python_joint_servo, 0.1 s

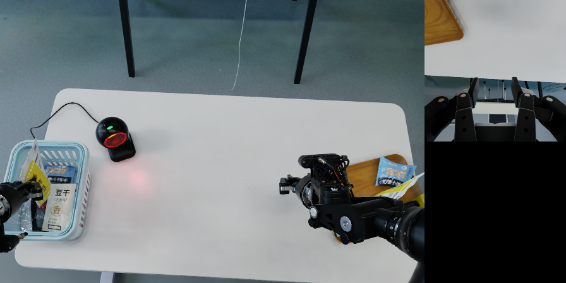R joints 120 -21 -52 102 -17 -2 -22, 439 -167 206, 54 7 -84, -14 99 0, 49. L joints -34 94 -30 -95 -107 27 1, 362 507 247, 62 5 -79, -6 100 1, 16. Camera 74 32 1167, 43 3 -90, 8 -100 0
right.servo_j([2.102, -0.367, -0.911, 1.786, -0.300, -0.030, -0.391])
right.gripper.move(0.049)
left.servo_j([-0.589, 1.647, -0.529, -1.664, -1.865, 0.479, 0.022])
left.gripper.move(0.016)

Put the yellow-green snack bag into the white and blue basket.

right.gripper.move(0.050)
left.servo_j([-0.566, 1.587, -0.509, -1.603, -1.826, 0.481, 0.046])
left.gripper.move(0.013)
